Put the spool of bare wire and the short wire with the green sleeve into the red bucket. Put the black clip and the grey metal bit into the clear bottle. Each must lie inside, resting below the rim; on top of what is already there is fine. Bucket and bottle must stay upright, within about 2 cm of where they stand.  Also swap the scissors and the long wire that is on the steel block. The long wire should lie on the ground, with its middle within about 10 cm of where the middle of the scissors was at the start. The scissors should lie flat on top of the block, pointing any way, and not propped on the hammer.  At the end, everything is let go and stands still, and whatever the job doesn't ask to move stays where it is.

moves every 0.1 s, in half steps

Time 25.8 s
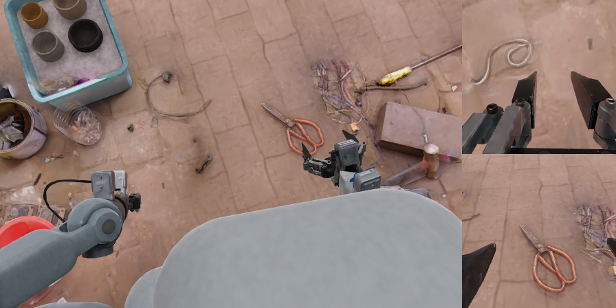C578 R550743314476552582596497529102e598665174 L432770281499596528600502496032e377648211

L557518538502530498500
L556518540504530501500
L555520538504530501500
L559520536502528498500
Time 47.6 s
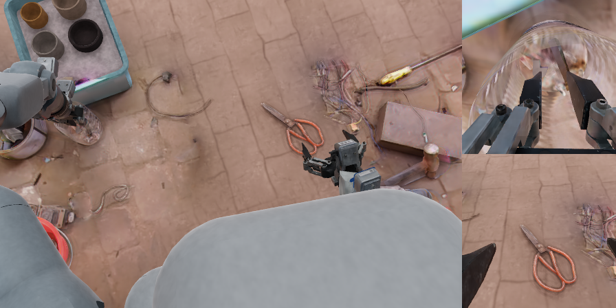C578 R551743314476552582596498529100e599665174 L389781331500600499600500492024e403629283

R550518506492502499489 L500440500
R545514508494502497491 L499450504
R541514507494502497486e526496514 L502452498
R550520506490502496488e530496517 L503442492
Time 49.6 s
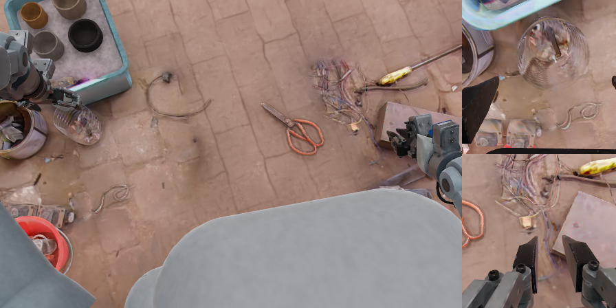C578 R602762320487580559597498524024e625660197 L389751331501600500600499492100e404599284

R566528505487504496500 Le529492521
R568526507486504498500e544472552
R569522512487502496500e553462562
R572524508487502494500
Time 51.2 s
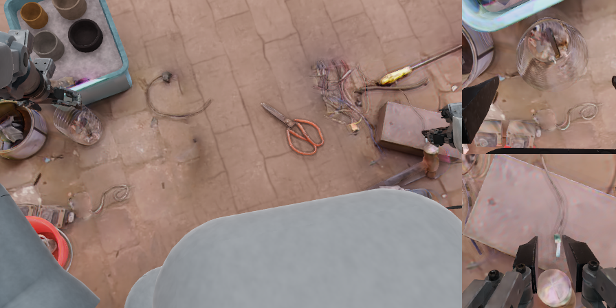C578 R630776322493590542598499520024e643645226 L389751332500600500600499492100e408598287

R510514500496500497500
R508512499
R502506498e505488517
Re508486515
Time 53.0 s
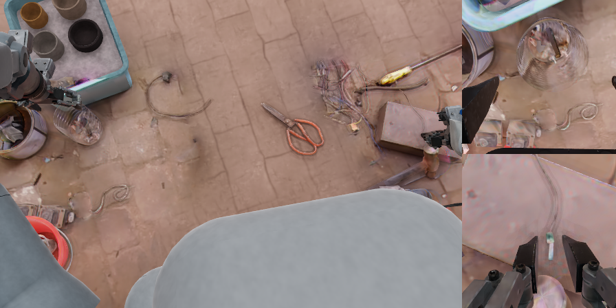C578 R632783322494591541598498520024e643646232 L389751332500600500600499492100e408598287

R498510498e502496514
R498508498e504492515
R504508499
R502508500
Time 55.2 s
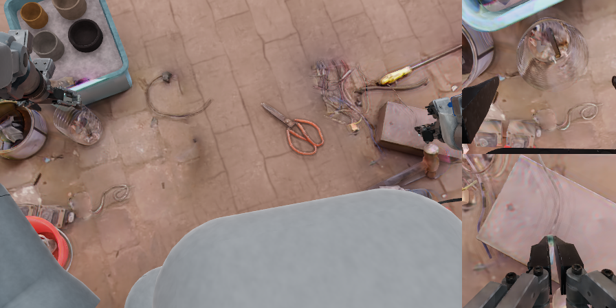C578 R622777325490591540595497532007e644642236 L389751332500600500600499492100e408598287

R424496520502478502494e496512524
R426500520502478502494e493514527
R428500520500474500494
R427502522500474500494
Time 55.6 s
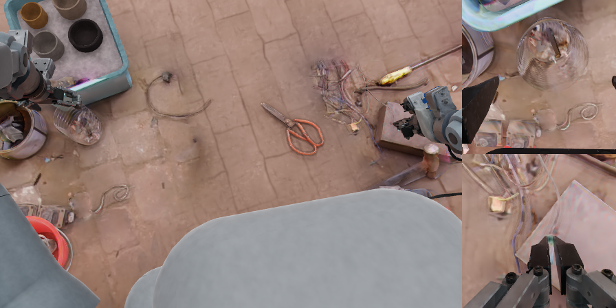C578 R607777329483591537588497548007e643646241 L389751332500600500600499492100e408598287

R425506522500476502494
R426510520500476502494
R431512523502476502494
R434516521500476500494e483524540
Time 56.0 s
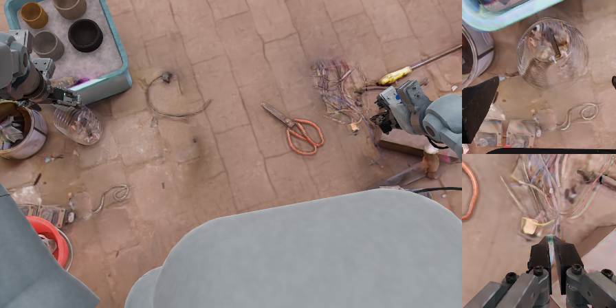C578 R592780333476591534578498563006e639653246 L389751332500600500600499492100e408598287

R434518519500476500494e480522545
R434518521500474500494
R434518519500476502494
R436518522500478500494
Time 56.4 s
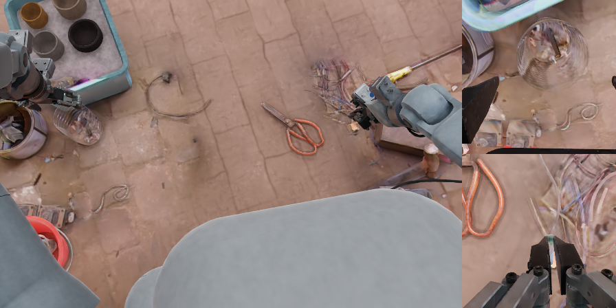C578 R579784337470591529565498576006e634659254 L389751332500600500600499492100e408598287

R436518520500478500494
R434520519500478502494
R438520520500480500494
R465512514500490500494
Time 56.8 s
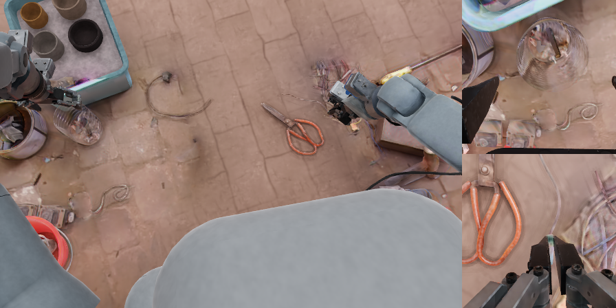C578 R566788340466591524554498584006e627665261 L389751332500600500600499492100e408598287

R470516511500492500494
R474524510500490500494e478508533
R460524508500488502494e476510534
R485514508500494498494
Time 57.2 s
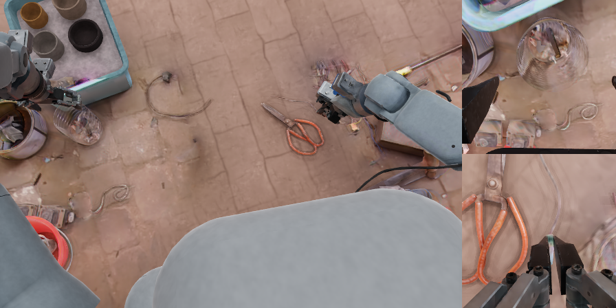C578 R560792342464591522548498588006e623667266 L389751332500600500600499492100e408598287

R495516505
R497520504
R498522502
R497516504
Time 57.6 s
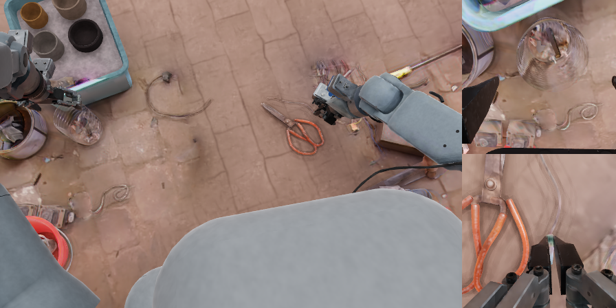C578 R558795342465591521548498588006e621669267 L389751332500600500600499492100e408598287

R499514504
R497512506
R499514504e494500513
R499512504e494498513
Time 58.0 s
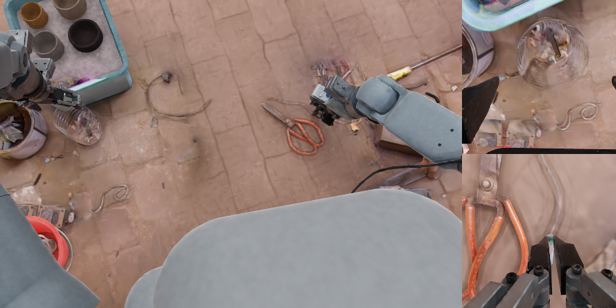C578 R558798343465591522548497588006e620670268 L389751332500600500600499492100e408598287

R502508502500500500514
R500502502500500502514
R500500502500500500512
hold
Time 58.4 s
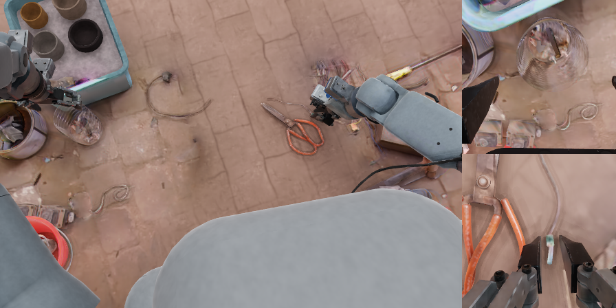C578 R558799343465591522547498588019e619670269 L389751332500600500600499492100e408598287

hold
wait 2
R486474498500502500500
R471448493500504500500
R451458490500508502514
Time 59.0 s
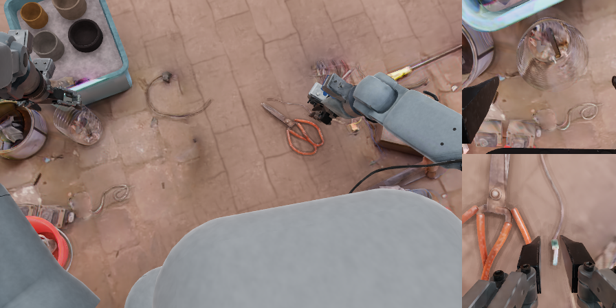C578 R555793342466591522550497587021e620670268 L389751332500600500600499492100e408598287

R440484484500512502514
R441500476500512502510
R451500480500510502500
R464500488498508502500e491506507
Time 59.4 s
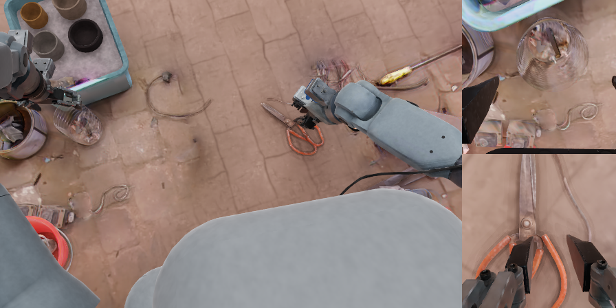C578 R544793339467591525557498582033e618673266 L389751332500600500600499492100e408598287

R479500494e497494516
R487500496500502498500
R487502496
R479502490500504502500
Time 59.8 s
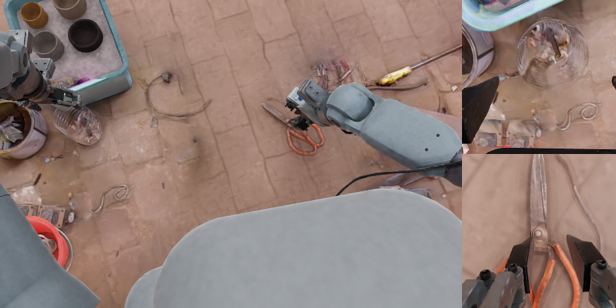C578 R541793338468591526558498581033e617673268 L389751332500600500600499492100e408598287

R483500493
R487502492e499490516
R485500495500504500500e500488522
R488500498
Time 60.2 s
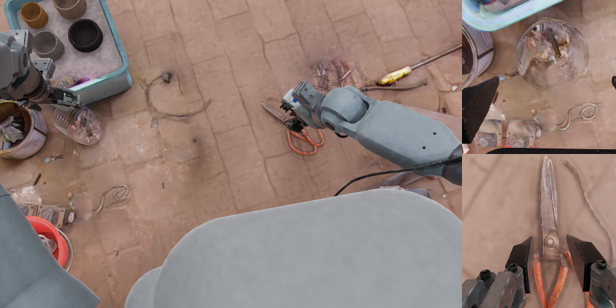C578 R538793337468591527561498580033e616673269 L389751332500600500600499492100e408598287

R492500497
R495502495
Re502492511
Re502492511
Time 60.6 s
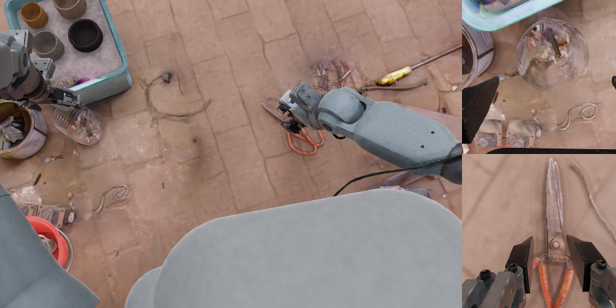C578 R536793336468591526561498579033e616673270 L389751332500600500600499492100e408598287

R506500501
R506500501
hold
hold
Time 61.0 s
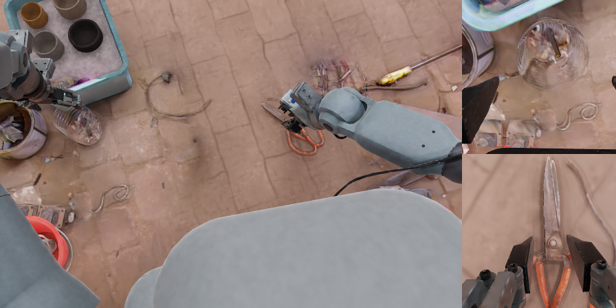C578 R537793336468591527561498579033e616672271 L389751332500600500600499492100e408598287

hold
hold
hold
hold
R502510502
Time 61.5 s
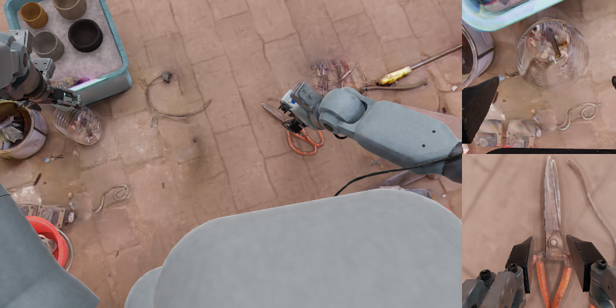C578 R537793336468591526561498579033e616672271 L389751332500600500600499492100e408598287

R501518504
R504520503
R502512500e497490520
R502510500e498486524
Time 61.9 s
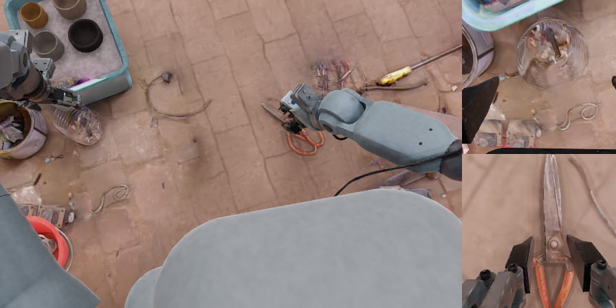C578 R537796337468591526561499579033e615672273 L389751332500600500600499492100e408598287

R504512503
R504516501
R500518500
R500512500
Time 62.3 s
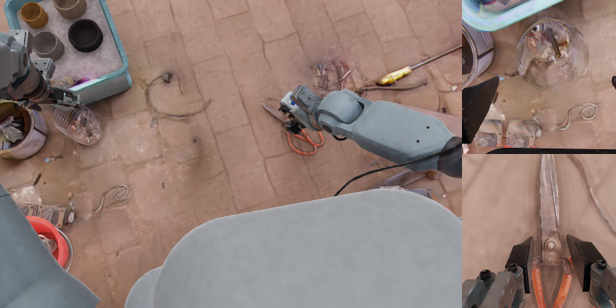C578 R538798337468591527561498579033e614671275 L389751332500600500600499492100e408598287

R500506498498500500467e497488520
R500504498498500500467e498484524
R504502503500500498477
R504502503502500498482
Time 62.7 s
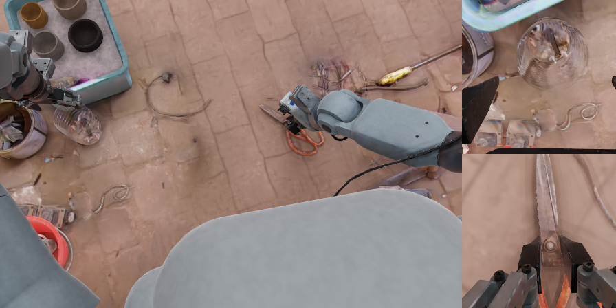C578 R537799337468591526561499579019e614670277 L389751332500600500600499492100e408598287

R504502503502500498482
R502502500500500500482
hold
hold
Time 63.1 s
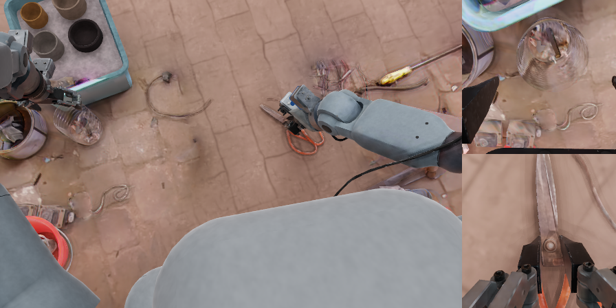C578 R537799337468591526561499579019e615669277 L389751332500600500600499492100e408598287

hold
hold
R514462498
R527422496500496500490
R546408502502490500490
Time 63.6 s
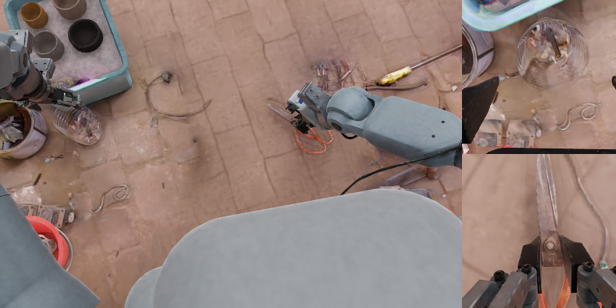C578 R543791336469592525559498580019e621663276 L389751332500600500600499492100e408598287

R553418499502484502490
R572434492500480500490e557414497
R577438491500480502490e554414493
R568448493500482500490
